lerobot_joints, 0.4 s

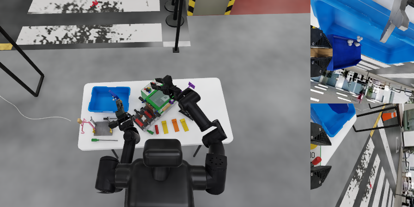R joints -48 -20 40 -84 -39 39 10, 679 37 270, 64 64 -42, 71 -71 0, 43. L joints -2 2 -8 -103 102 -34 19, 577 306 155, 91 26 -31, 20 36 91, 18. Camera -93 15 1377, 47 1 -88, 1 -100 -1
{"right_j1.pos": -48.0, "right_j2.pos": -20.4, "right_j3.pos": 40.3, "right_j4.pos": -83.8, "right_j5.pos": -39.5, "right_j6.pos": 39.5, "right_j7.pos": 10.0, "right_grip.pos": 40, "left_j1.pos": -1.7, "left_j2.pos": 1.6, "left_j3.pos": -8.4, "left_j4.pos": -102.8, "left_j5.pos": 102.2, "left_j6.pos": -33.7, "left_j7.pos": 18.7, "left_grip.pos": 17}

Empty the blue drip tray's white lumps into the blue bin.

{"right_j1.pos": -48.0, "right_j2.pos": -20.4, "right_j3.pos": 40.3, "right_j4.pos": -83.8, "right_j5.pos": -39.5, "right_j6.pos": 39.5, "right_j7.pos": 10.0, "right_grip.pos": 39, "left_j1.pos": -0.1, "left_j2.pos": 0.9, "left_j3.pos": -1.6, "left_j4.pos": -111.3, "left_j5.pos": 140.9, "left_j6.pos": -37.1, "left_j7.pos": 2.3, "left_grip.pos": 3}
